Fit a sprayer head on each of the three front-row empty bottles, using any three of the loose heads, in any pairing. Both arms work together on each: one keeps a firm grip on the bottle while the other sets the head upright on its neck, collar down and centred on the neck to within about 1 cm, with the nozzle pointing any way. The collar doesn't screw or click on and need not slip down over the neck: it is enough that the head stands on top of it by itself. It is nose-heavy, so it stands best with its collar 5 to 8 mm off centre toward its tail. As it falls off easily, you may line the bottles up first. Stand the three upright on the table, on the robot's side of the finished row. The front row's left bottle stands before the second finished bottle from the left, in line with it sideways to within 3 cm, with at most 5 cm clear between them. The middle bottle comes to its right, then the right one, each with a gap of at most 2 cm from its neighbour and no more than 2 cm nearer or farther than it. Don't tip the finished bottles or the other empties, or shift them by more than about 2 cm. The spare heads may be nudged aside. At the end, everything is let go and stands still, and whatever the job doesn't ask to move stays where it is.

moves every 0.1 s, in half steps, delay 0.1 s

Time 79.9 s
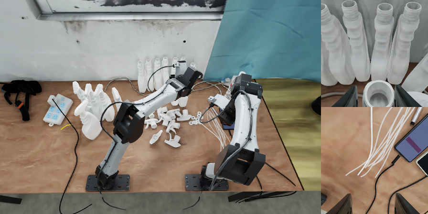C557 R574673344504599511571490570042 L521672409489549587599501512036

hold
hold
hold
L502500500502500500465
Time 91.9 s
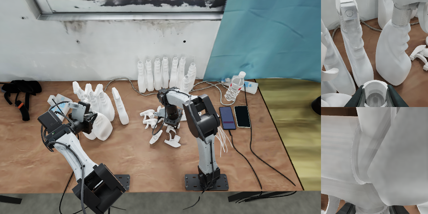C557 R522721360522597487540503592030 L424671351534547582593499462021

R490404502505500505490 L500494500500500502510
R486390498506500511490 L502490500502500502514
R483386493508500513490 L502488500502500502508
R466388490512500522490 L495496481502500502505
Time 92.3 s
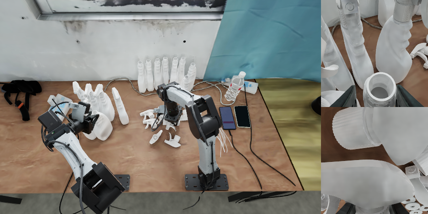C557 R522713361522597486540504592030 L424673351534548581593498463038

R454396481515500530490 L488504464502500502505
R456414481513500530490 L490504463
R444416481516500534490 L499516458502506500505
R436416482519500539490 L502528453502508498505
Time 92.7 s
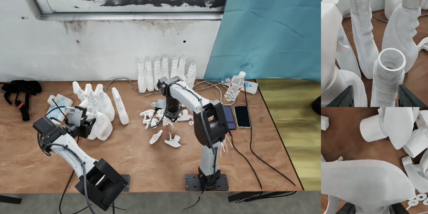C557 R517700360510599492540503592030 L420674347529550581594499467043

R443426485516502534490 L506524461502506498500
R441424488518502537490 L514542465502508498500
R438424490521504539490 L519558468502506498500
R440430492520504537490 L513560471499504496500
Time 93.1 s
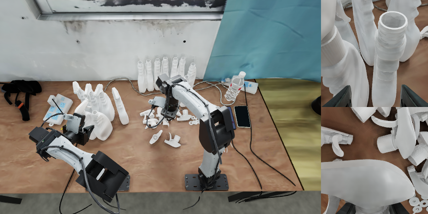C557 R510690357494600498538504592030 L417681340528553580594500467047

R433424489521504541490 L511566478499502496505
R429422488522504545490 L508568485502504500505
R438432490519504539490 L507560491
R429430490521504543490 L504562499
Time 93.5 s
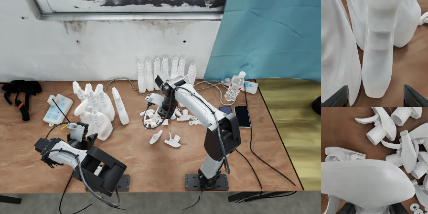C557 R503682355478597505538504592030 L418693335529554579594496467052

R419426491524504547490 L501566506505502505500
R432438493521504539490 L501552506
R424432494522504545490 L497556509
R416430496525504551490 L494562511505500505500
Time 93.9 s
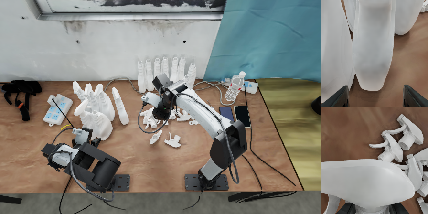C557 R494677352464592511538503593030 L419703335529555579594497467052

R428438496521504543490 L500552510
R418432495524504547490 L499528508
R406428497527504552490 L493502509505498505500
R420438497524504547490 L499498506
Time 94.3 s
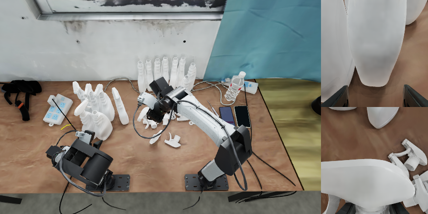C557 R486674349450585517538503592030 L418710336528555579594499466052

R414430496525504551490 L507500503
R407422501528506556490 L511500502
R419424501527504550490 L511500502
R413418500527506552490 L510500500501500494500
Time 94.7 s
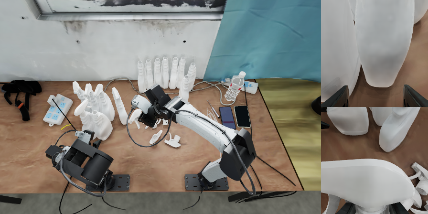C557 R475673346438575522537504593030 L417710336527554580594501467052

R407410503530508558490 L510500500501500494500
R421414503529506552490 L510500500501500494500
R419408501530508556490 L512500500501500494500
R412398505531510562490 L512500500501500494500
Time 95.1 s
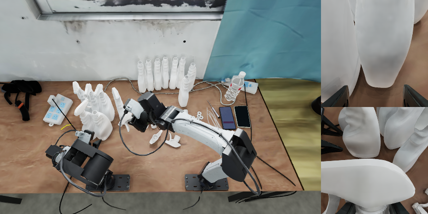C557 R466672343428565525536503593030 L417710336527554580594502467052

R426402504527508554490 L512500500501500494500
R425418502525508553490 L512500500501500494500
R430434508522510549490 L512500500501500494500
R432452503522508545490 L510498500
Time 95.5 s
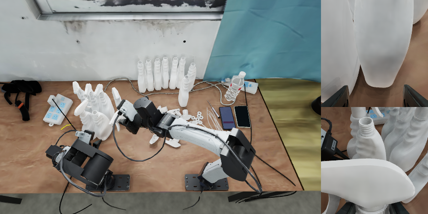C557 R455668342418548531536501593030 L418711336527554579594501467052

R450450502516506538490 L506496501
R465444510516508534490 L505496503
R474444513514508532490 L505496503
R477456508511506527490 L505496503
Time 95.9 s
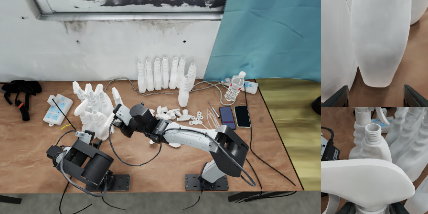C557 R449671341415540534537500593030 L418711336527554579595500467052

R478468504508504523490 L502496502
R480466503508504521490 L502496502
R482462501508504521490 L502496502
R482462501508504521490 L502496502
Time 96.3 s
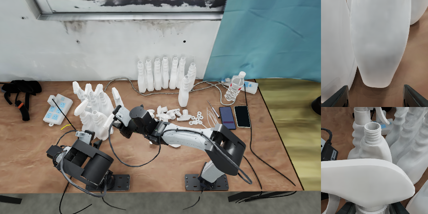C557 R448673341414538534537500593030 L418711336528554579595499468052

R482464501508504521490 L502496502
R482462503508504521490 L502496502
R484458503507504519490 L502496502
R486452502507504519490 L502496502
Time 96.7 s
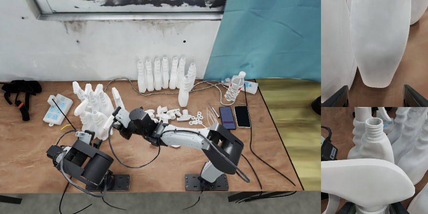C557 R447675341414538535537500593030 L418711336528554579595499468052

R486448502507504519490 L502496502
R486450502507504519490 L502496502
R488450502507504519490
R488450502507504519490
